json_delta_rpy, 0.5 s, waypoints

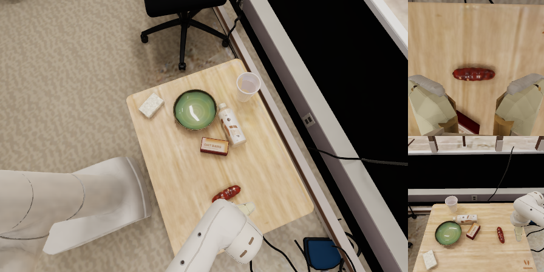R 495 -265 181, 15 -5 -99, -99 -4 -14, 143. Camera 443 -161 911, 10 24 -97, 93 -38 0

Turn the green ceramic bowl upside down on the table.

{"arm": {"position": {"x": -22.8, "y": 123.7, "z": -11.7}, "rotation": {"roll": -10.4, "pitch": 5.2, "yaw": 33.3}, "grip": 0.74}}
